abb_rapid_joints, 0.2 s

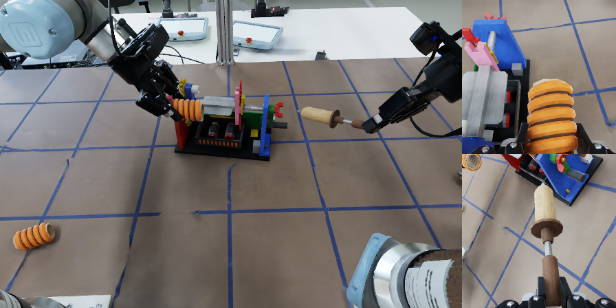R joints 55 -111 121 -78 -58 -70, 352 -284 253, 2 63 -77, 46 -69 -55, 17. L joints -88 -93 -110 -74 56 105, 464 106 216, -9 -57 -82, -99 17 -1, 47. Camera -16 -11 612, 65 0 -76, -2 -100 -2
T_ROB_R: MoveAbsJ [54.6,-110.7,121.3,-77.8,-57.8,-70.0], vmax, fine, tool0;
T_ROB_R: g_MoveTo 17.4;
T_ROB_L: MoveAbsJ [-88.1,-93.5,-110.3,-74.0,55.7,104.7], vmax, fine, tool0;
T_ROB_L: g_MoveTo 47.4;

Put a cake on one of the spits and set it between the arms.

T_ROB_R: MoveAbsJ [69.8,-106.3,125.8,-99.3,-49.4,-84.0], vmax, fine, tool0;
T_ROB_R: g_MoveTo 0.2;
T_ROB_L: MoveAbsJ [-88.1,-93.4,-110.4,-74.0,55.8,104.7], vmax, fine, tool0;
T_ROB_L: g_MoveTo 7.9;
